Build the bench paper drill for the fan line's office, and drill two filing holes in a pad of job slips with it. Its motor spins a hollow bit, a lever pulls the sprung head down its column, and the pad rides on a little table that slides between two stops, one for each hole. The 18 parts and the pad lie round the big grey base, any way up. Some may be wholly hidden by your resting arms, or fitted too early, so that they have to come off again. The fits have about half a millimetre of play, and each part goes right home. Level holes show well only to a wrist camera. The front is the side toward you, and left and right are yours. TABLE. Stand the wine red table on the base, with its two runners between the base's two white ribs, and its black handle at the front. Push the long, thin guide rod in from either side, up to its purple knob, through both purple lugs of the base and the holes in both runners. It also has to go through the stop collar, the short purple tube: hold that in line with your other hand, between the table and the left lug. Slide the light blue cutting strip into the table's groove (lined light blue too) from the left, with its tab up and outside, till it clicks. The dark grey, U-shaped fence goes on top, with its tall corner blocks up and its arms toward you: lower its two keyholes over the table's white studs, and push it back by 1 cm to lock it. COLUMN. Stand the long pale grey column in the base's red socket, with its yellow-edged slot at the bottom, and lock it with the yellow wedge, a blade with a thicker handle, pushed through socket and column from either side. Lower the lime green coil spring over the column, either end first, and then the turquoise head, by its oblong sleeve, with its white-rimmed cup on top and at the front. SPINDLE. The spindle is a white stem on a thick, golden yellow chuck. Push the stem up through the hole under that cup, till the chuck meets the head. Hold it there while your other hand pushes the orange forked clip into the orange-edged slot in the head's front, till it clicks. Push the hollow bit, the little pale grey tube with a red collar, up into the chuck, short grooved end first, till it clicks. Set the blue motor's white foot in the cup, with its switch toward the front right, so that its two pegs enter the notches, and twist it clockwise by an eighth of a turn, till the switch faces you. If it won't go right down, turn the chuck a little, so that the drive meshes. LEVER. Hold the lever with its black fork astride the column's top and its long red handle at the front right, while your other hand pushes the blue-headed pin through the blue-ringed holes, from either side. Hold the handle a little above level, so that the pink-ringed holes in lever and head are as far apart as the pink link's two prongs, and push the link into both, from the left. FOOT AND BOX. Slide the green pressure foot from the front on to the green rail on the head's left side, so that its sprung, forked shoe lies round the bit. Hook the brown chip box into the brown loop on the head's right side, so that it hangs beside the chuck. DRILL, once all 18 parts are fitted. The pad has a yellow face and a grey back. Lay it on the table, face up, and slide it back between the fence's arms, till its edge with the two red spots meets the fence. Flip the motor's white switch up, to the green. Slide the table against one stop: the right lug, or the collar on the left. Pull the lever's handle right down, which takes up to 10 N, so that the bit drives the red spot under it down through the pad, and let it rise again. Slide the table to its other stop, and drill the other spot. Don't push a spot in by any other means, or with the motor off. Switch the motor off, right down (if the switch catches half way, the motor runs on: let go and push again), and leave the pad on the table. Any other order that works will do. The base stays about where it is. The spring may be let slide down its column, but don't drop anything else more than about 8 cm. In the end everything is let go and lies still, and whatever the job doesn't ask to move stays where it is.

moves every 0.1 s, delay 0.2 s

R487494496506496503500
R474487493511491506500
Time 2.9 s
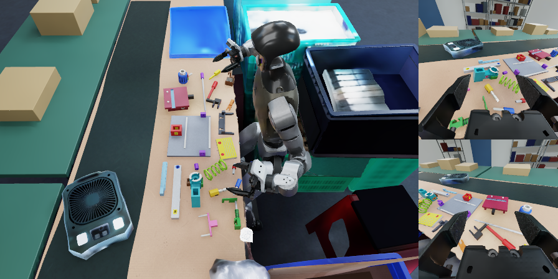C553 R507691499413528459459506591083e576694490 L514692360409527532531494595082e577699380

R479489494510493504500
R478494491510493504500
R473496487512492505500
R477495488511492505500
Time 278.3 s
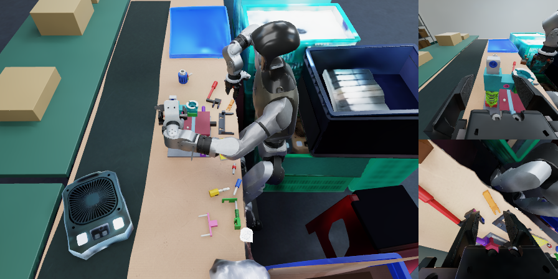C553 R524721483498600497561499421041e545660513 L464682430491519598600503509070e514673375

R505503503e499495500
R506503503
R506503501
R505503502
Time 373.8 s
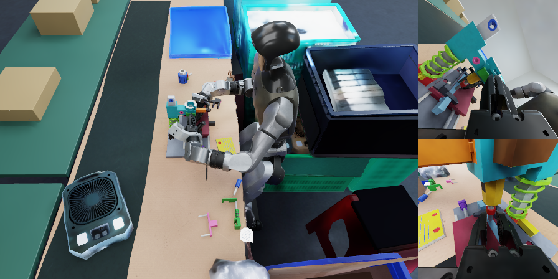C553 R480716435457527414411501545014e545704481 L479690428491494599553415500000e524684368

L499494509504501498500
L499494509504501499500
L499495507503501499500
L500495506
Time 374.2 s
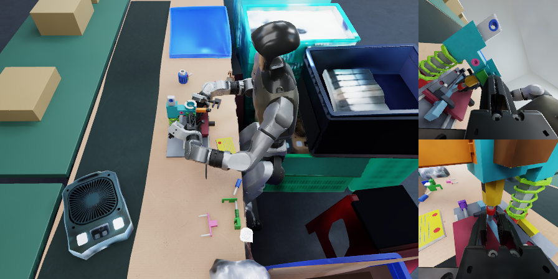C553 R480716435457526414411501545014e545704481 L479690430490491599551414497000e524684369

L500495505
L501495504
L501495504
L501495504
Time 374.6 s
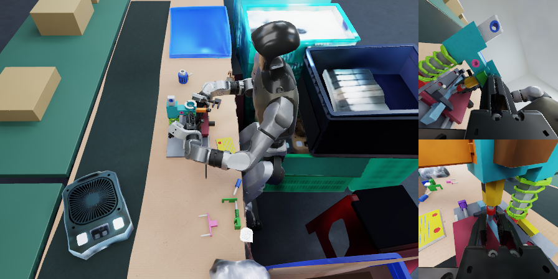C553 R480716435457526414411501545014e545704481 L478690431490491599550413497000e523685370

L501497503
L501498502
hold
hold
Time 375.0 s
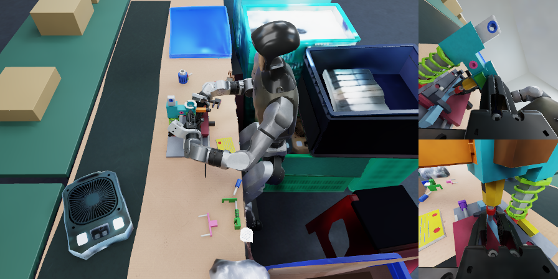C553 R480716435457526414411501545014e545704481 L479689431490490599551414496000e523685370

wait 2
R500501501501501502490
R499502502501501503490
R499502502
R499503502
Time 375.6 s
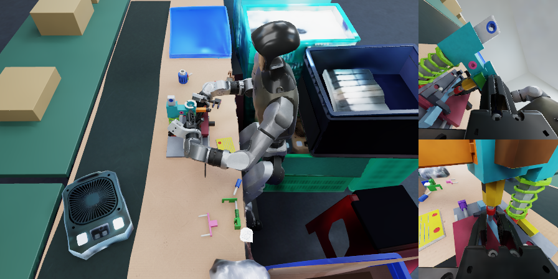C553 R480715435456525414411500545014e545704481 L479688432491490599551414496000e523685370

R500504501
R500504501
R500504501
R500503501
